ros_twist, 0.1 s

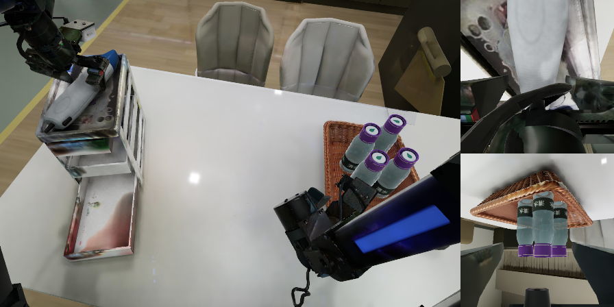R 254 -255 160, 62 -57 -53, 67 74 -1, 77. L 495 315 271, 28 -8 -96, 25 97 -1, 83. Camera -2 -8 693, 60 -1 -80, 2 -100 3

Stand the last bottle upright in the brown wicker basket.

right_twist: {linear: {x: 0.000, y: 0.000, z: 0.000}, angular: {x: 0.00, y: 0.00, z: 0.00}}
right_gripper: {position: 0.078}
left_twist: {linear: {x: -0.028, y: 0.001, z: 0.135}, angular: {x: -0.01, y: 0.07, z: -0.01}}
left_gripper: {position: 0.084}
